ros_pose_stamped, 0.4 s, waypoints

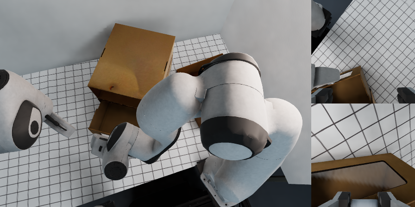R 289 98 128, 53 -1 -85, 55 77 33, 32. L 377 239 353, 0 0 -100, 84 54 0, 78. Camera 73 -4 998, 33 -14 -93, -38 -93 0
right_pose: {position: {x: 0.2893, y: 0.0979, z: 0.1284}, orientation: {x: 0.329, y: 0.904, z: 0.090, w: 0.259}}
right_gripper: {position: 0.0320}
left_pose: {position: {x: 0.3769, y: 0.2388, z: 0.3527}, orientation: {x: -0.477, y: -0.879, z: 0.002, w: 0.002}}
left_gripper: {position: 0.0777}

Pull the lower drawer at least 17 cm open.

right_pose: {position: {x: 0.2637, y: 0.1180, z: 0.1268}, orientation: {x: 0.335, y: 0.909, z: 0.093, w: 0.232}}
right_gripper: {position: 0.0261}
left_pose: {position: {x: 0.3767, y: 0.2390, z: 0.3527}, orientation: {x: -0.478, y: -0.879, z: 0.002, w: 0.002}}
left_gripper: {position: 0.0780}
